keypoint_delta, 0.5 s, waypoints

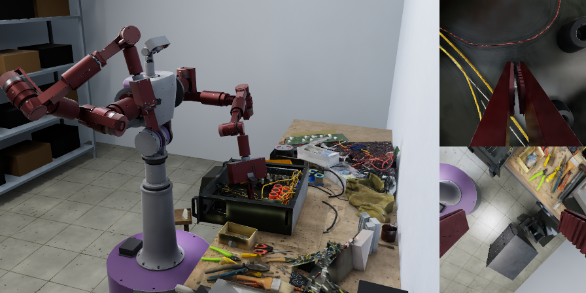R -230 422 1368, 24 97 -10, 35 -18 -92, 92. L 132 808 1590, 14 95 -27, -89 0 -45, 3. Camera 835, 0 34 94, 100 0 0

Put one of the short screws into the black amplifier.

R500500500501500496498501504 L501502500486500493513500507
